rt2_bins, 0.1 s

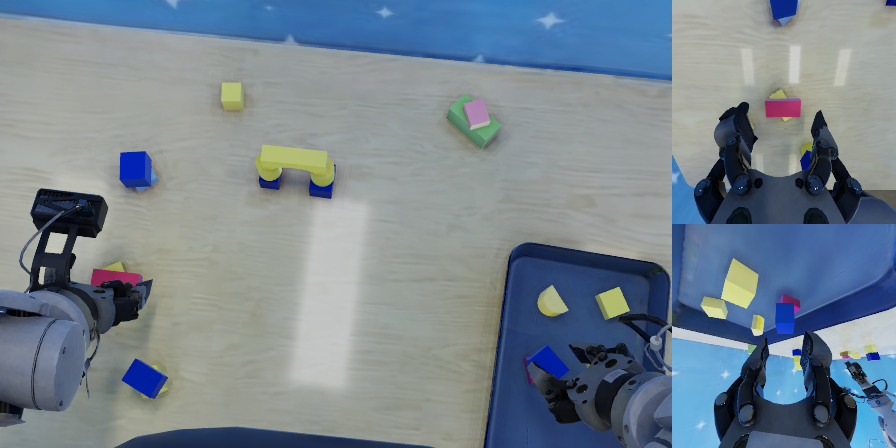R 294 -236 76, 29 31 -91, -74 67 0, 45. L 318 271 63, 42 0 -91, 2 -100 1, 79. Camera 197 -4 1020, 23 3 -97, 14 -99 0

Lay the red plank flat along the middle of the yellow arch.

0 128 128 128 128 128 128 160 129 128 123 128 128 128 89
